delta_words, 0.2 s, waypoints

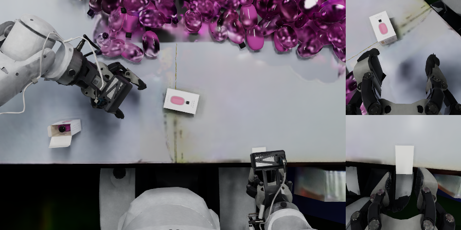R 209 833 -234, -4 92 38, 99 0 11, 44. L -104 794 -55, 71 55 -45, -56 5 -83, 75. Camera 863, -1 99 -12, 100 1 0

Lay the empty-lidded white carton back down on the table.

R right 1 near 1 tipnear 1 cw 1 open 1 L left 30 up 9 away 4 tipaway 3 cw 8 tipleft 3 close 1
